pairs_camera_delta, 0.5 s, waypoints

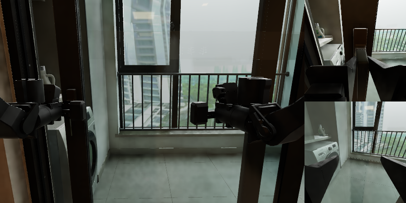R 180 18 581, -28 -17 94, 96 -6 28, 86. L -309 20 632, 1 -15 99, 100 0 -1, 17. Camera 365, 0 -98 -20

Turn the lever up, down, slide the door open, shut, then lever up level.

R: position x=+0 y=+0 z=+0 | L: position x=-35 y=-1 z=-1 rotation rx=+0.4 ry=-1.5 rz=-2.1 grip=-15
